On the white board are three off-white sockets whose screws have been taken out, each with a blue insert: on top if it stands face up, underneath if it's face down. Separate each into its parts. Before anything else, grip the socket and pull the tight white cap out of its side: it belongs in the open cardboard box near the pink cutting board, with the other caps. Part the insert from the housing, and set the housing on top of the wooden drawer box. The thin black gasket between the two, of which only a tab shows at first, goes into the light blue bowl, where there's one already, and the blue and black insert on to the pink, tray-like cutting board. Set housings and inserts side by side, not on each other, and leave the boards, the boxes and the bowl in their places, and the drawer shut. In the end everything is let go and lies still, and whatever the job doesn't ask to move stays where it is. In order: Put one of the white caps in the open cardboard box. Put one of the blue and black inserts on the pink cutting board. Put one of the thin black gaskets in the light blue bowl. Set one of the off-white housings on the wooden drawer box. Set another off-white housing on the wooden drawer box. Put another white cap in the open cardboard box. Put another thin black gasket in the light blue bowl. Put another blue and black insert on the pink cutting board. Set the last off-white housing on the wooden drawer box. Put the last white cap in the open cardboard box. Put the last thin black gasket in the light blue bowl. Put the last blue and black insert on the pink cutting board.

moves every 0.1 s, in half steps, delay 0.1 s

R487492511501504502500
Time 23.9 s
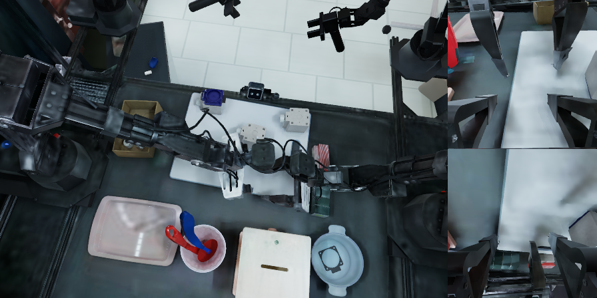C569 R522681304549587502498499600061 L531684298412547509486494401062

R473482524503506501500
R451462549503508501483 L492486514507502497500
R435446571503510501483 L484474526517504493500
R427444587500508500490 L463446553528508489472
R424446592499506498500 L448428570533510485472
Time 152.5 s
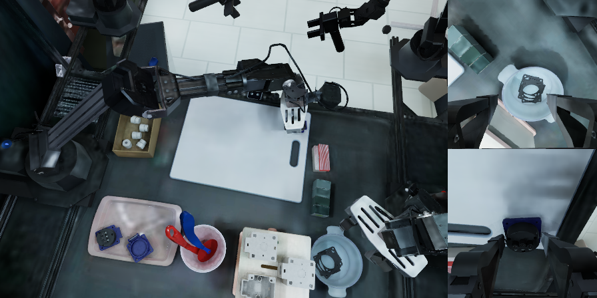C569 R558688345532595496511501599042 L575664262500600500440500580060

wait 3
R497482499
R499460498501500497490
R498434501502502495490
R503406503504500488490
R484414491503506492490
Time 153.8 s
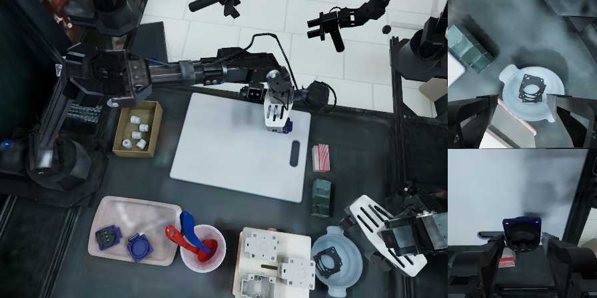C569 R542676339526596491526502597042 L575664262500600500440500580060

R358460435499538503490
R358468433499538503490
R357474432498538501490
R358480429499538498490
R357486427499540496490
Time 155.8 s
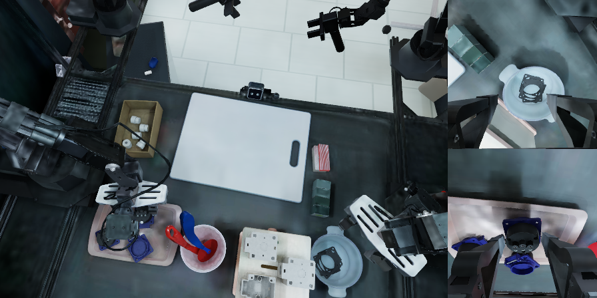C569 R456685280501595468600498498042 L575664262500600500440500580060

R488516498500500506490
R488512498500502506490
R491512499500502506490
R490512497500502506490
R491508499
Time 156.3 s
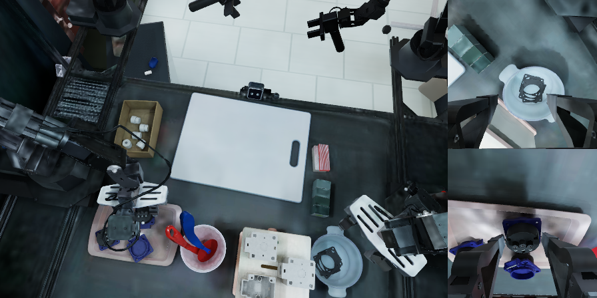C569 R455687280501595468600499499042 L575664262500600500440500580060

R494504500
hold
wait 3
R500502500
R500504500501498502490
R500504500501498502514
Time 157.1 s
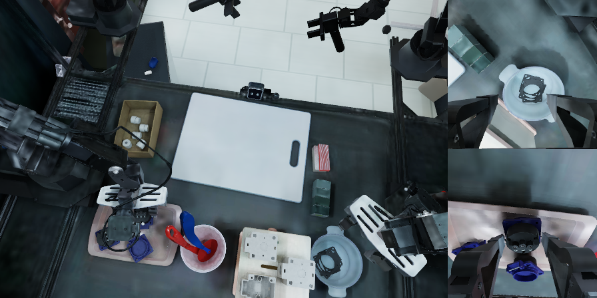C569 R454687280499595468600501498042 L575664262500600500440500580060

R502502499500498500512
R504498499500500500509
hold
hold
hold
R504498500
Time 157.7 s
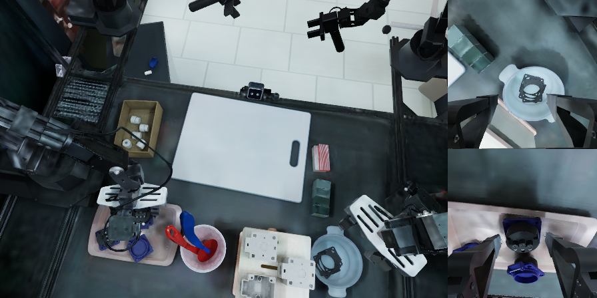C569 R454688280498595468600502498052 L575664262500600500440500580060

hold
R504482499498502494500
R504466499497504488500
R506442500496506478500
R504428500494508474500
R493434498495506483509
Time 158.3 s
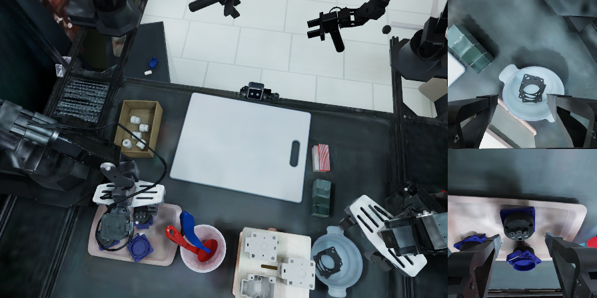C569 R455681279505594466600493495052 L575664262500600500440500580060

R484444498500502494509
R476434494499500498506
R476414488
R480418488
R486434491
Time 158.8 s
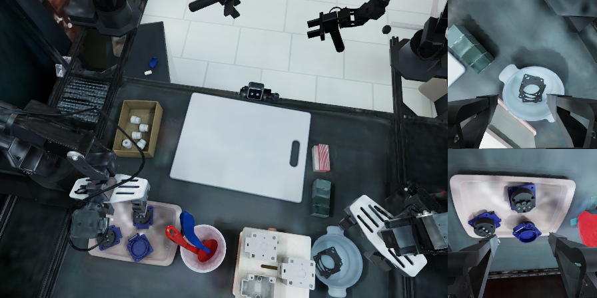C569 R451666278509593465599488495060 L575664262500600500440500580060

R495462493
R500480496
R503492497
R506496498
R506496498
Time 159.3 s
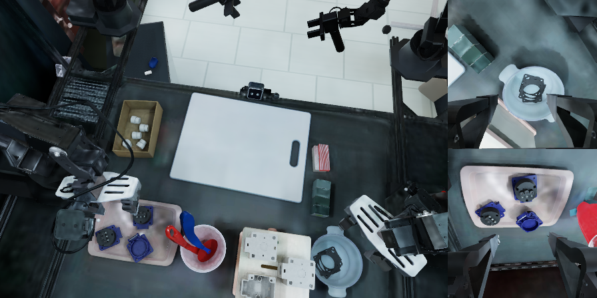C569 R449660278509593465599488494060 L575664262500600500440500580060

R506494498
R506496498
R503498497
hold
hold
hold
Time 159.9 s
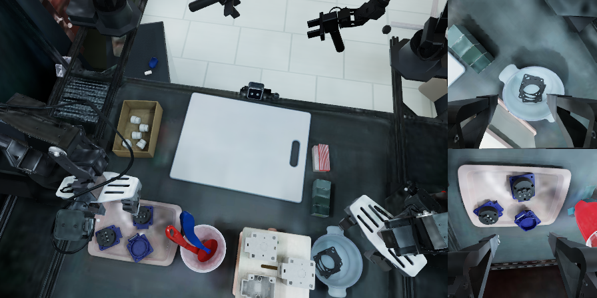C569 R449659277510593465599487494060 L575664262500600500440500580060

hold
hold
hold
hold
hold
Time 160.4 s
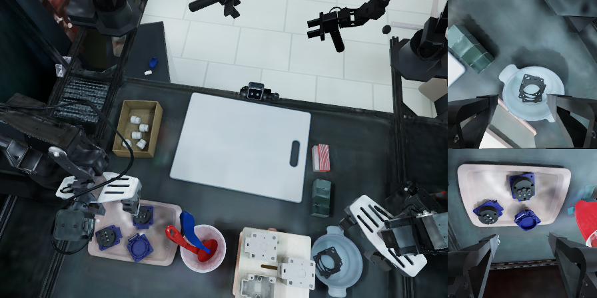C569 R449659277510593465599487494060 L575664262500600500440500580060

hold
hold
hold
hold
hold
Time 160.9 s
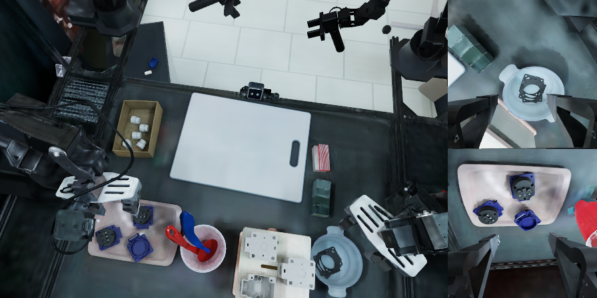C569 R449659277510593465599487494060 L575664262500600500440500580060

done
